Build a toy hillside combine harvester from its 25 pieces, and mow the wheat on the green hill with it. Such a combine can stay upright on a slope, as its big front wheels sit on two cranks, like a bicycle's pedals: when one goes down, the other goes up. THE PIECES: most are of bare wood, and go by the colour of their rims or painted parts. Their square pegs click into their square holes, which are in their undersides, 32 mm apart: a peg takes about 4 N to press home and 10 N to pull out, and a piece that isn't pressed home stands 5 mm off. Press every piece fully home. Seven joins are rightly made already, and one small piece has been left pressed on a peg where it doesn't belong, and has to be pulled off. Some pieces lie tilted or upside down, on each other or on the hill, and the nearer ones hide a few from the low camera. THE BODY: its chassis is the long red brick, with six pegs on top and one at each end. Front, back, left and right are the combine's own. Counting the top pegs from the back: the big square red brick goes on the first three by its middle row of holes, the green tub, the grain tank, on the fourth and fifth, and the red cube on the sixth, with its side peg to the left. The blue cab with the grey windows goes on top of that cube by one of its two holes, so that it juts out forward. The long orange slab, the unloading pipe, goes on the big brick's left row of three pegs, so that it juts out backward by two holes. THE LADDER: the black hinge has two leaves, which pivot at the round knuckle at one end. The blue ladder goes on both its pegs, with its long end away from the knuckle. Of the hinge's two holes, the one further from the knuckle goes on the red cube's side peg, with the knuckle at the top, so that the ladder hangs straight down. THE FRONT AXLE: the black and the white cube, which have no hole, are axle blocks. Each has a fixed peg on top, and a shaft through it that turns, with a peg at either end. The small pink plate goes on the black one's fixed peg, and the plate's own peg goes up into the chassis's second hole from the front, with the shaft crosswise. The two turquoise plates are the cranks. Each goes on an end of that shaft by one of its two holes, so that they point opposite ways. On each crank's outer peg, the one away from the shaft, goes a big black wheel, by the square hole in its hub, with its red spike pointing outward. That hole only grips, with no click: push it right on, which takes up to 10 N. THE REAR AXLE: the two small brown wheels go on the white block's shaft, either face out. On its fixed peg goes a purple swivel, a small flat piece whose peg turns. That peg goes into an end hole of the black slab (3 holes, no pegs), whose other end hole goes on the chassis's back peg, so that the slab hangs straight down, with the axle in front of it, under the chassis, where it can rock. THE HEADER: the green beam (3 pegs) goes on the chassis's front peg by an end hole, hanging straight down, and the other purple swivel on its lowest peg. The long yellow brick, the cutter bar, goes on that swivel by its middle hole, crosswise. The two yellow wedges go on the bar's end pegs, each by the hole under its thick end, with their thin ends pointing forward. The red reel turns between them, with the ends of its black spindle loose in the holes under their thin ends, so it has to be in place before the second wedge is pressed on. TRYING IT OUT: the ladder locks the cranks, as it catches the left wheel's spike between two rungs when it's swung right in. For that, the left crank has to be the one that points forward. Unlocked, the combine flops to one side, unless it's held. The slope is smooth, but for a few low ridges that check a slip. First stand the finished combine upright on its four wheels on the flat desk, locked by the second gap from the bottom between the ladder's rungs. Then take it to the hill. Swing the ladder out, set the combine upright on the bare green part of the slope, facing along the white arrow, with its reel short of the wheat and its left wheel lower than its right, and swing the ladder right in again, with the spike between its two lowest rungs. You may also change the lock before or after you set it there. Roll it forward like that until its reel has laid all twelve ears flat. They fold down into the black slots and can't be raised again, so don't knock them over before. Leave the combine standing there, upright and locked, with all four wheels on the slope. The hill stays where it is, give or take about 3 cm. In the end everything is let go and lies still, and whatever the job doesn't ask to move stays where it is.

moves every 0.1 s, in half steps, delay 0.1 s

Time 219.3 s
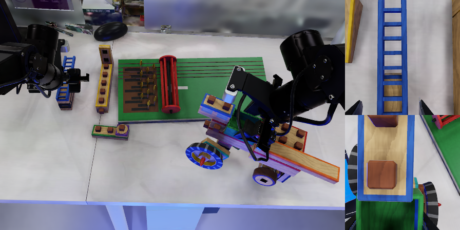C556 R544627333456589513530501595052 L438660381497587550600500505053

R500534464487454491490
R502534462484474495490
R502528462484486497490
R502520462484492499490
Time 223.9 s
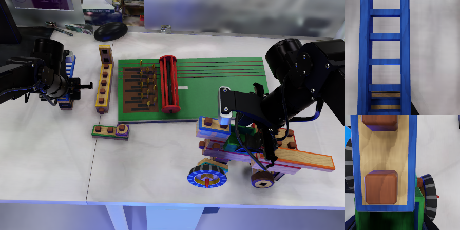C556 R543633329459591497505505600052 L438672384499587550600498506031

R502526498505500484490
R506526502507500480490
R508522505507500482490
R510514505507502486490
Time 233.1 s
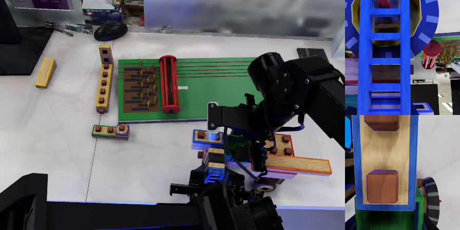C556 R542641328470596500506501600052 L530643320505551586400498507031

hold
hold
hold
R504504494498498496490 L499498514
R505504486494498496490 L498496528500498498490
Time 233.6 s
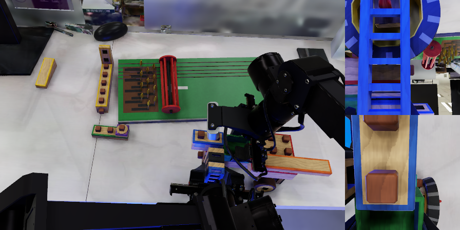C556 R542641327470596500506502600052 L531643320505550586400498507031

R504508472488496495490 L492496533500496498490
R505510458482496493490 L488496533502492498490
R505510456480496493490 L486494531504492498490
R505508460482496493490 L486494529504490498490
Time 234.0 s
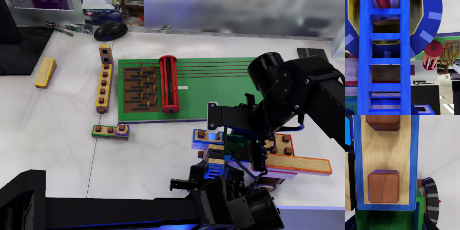C556 R542641328471596501506501600052 L531644322505551586400498508031

R507508459482496493490 L488494527504490498490
R507508457482494495490 L488494525504492498490
R507508457482494495490 L486494525506492500490
R506508468486496495490 L489496519506494500490
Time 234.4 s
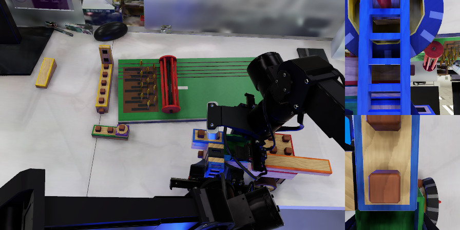C556 R542641328471596501506501600052 L531644322506552585400499507031

R504506476490496497490 L493496512506494500490
R505504482492496497490 L495496508504494500490
R505504486494498496490 L496496506504496500490
R505504490496498496490 L496496502
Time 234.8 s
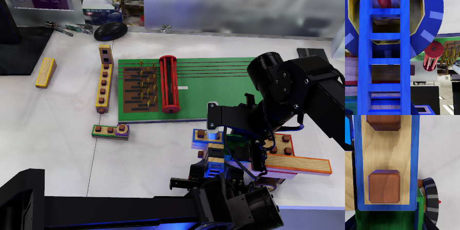C556 R542641328471596501506501600052 L531644322506552585400499507031

R504502496498498498490 L500496498
R504502502500498498490 L500498494504498500490
L500498498
hold
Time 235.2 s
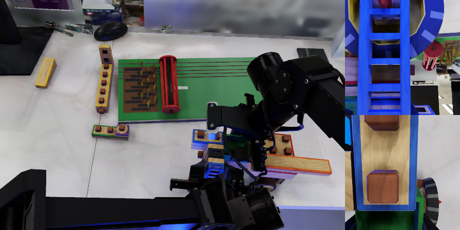C556 R542641328471596500506501600052 L531644322505551586400499507031

hold
hold
R502502500500498498514 L500498500502500500514
R502502500500498498514 L500498500502500500514
R502502500500498498512 L500498500502500500512
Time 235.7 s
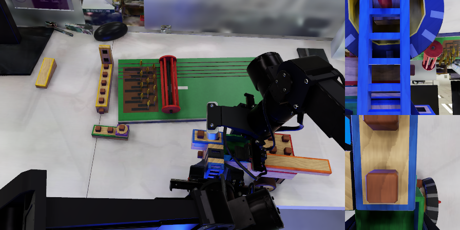C556 R543642329472596501505500600058 L530643322505550586400499506037

R497496488 L502504496
R497496486 L502504496
R497496488 L502504498
R496496492 L502504498
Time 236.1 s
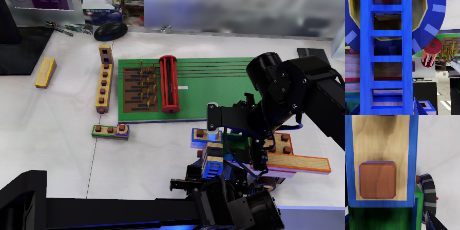C556 R543642329473596501505500600064 L530643322505549587400499506043

R498496494 L499498490
R498496498 L499492480
L495478458
L494466444
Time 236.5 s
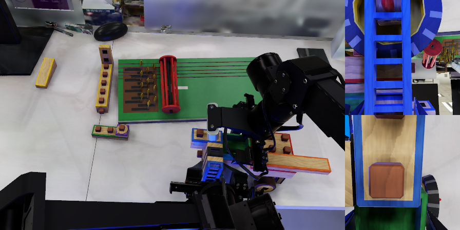C556 R543642328473596500505501600064 L531643319505551586400498507043

L488454443500496498500
L481454449500494498500
L457454483498488496509
R500498500 L440454510496484492509
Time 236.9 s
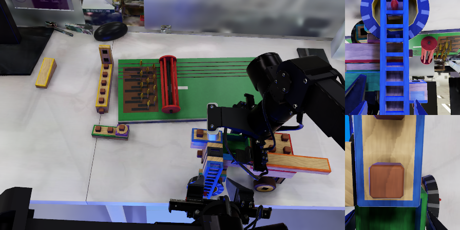C556 R543642328472596500505501600064 L529636309505552585400499507045

R504488500 L419454543491478487506
R508476499502500502500 L405462558489476485500
R514456499504500502500 L395468559489476485500
R518442497506500502500 L395472553489478483500
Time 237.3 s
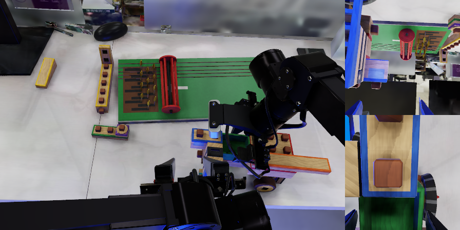C556 R544639328472596501506500600064 L513627317498556583401508493053

R522434497 L392476543489478481500
R524432494504498502500 L392478537491478479500
R518440495500498500500 L398484532491476479500
R512450493496498498500 L404490530492474474500
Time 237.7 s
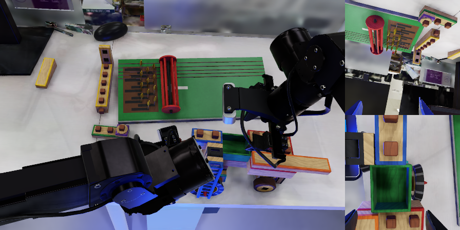C556 R547625328470595506506496600064 L492622325493561579405520476053

R504472494490498497500 L430508540490466467500
R500490494488498495500 L455520551488460461500
R500502496490498497500 L478534564487452453500
R502504498 L488538571487448449500
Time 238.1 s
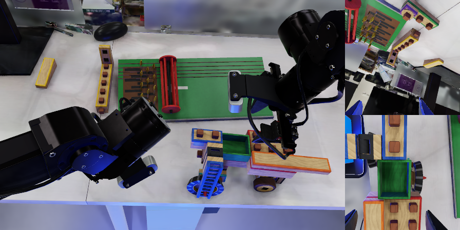C556 R548619328471596502506499600064 L478623333488568572419535454053

R502506500 L491540579489444447500
R500506502 L487542579489444449500
R500506502 L479542579491442448500
R500506502 L473544580493442448500
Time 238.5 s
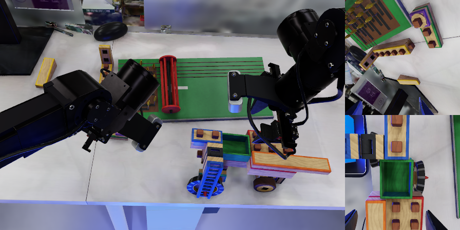C556 R548619328472596501506501600064 L474632347485577562454550427053

R500504500 L467542582495440448500
L463544582495440448500
L455544579495440448500
L449544577497440450500
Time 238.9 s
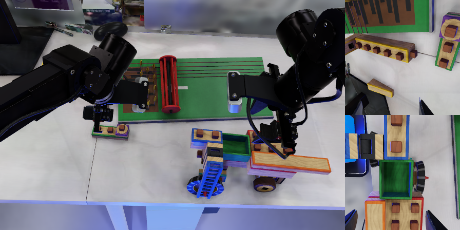C556 R548619328472596501505501600064 L466641361487584553501553415053

L443544578497438450500
L439544576499438452500
L430544573499438452500
L426544571499438452500
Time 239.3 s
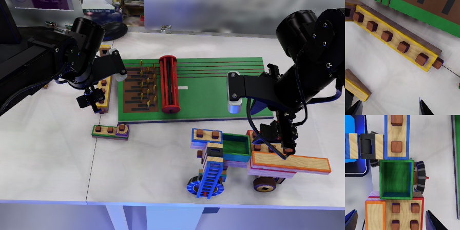C556 R548619328472596500505501600064 L454651374491588546548545424053

L420540571501440452500
L418536569503440452500
L414526572505442454500
L413518576507444455500
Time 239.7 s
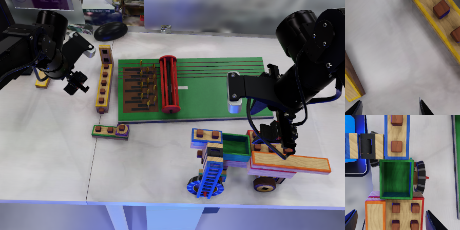C556 R548619328472596500505501600064 L438659387497590544583526451053

L414512570507450459500
L416512561508454461500
L437510544504466470500
L458508529503476478500
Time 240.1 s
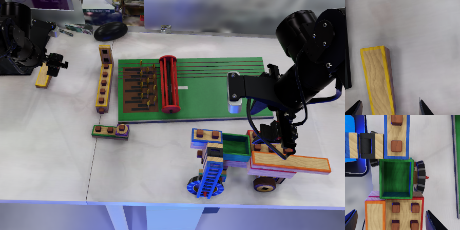C556 R548619328472596500505501600064 L421662399502588548598507481053

L485502513501488486500
L502500506501496492500
L506500504
L504500504
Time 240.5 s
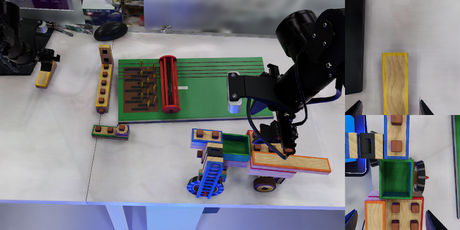C556 R548619328472596500505501600064 L417663402504587549599501490053

L502500502
hold
hold
hold
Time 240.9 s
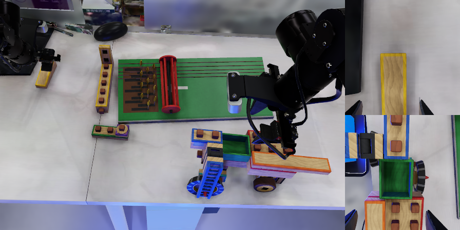C556 R548619328472596500505501600064 L418662402505587549599500489053

hold
hold
L500510504
L500520506
L501532510
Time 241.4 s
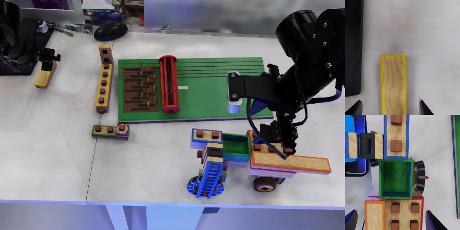C556 R548619328472596500505501600064 L418663402505587550599500490053

L503534510
L503530510
L502516506
L504512506
